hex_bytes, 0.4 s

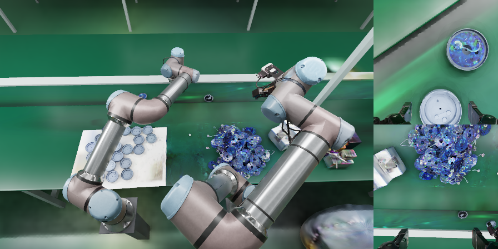R 346 629 579, 1 87 50, -100 3 -3, 88. L -47 1048 1025, 0 100 0, -84 0 55, 80. Camera 1062, 1 83 56, 100 -1 0

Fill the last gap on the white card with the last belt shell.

8008008008008008000007F1804805800800800168
